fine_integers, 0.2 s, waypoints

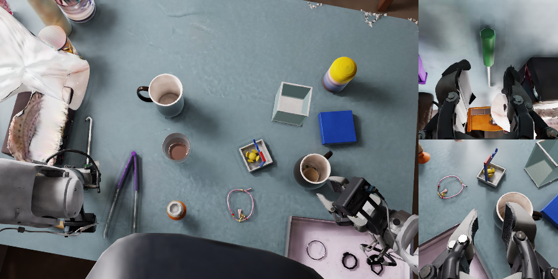R 332 -232 152, 41 77 -50, 88 -47 -1, 31. L 296 321 40, 33 11 -94, -16 99 6, 39. Camera 189 -6 1039, 23 4 -97, 17 -99 0
33166,-23234,15174,-20130,-12008,-11605,3117,29641,32072,3990,-2087,27897,1201,3924

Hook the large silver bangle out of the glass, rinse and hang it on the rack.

33184,-23221,15185,-20130,-12011,-11628,3196,29290,32336,3021,-2069,27924,1260,3838
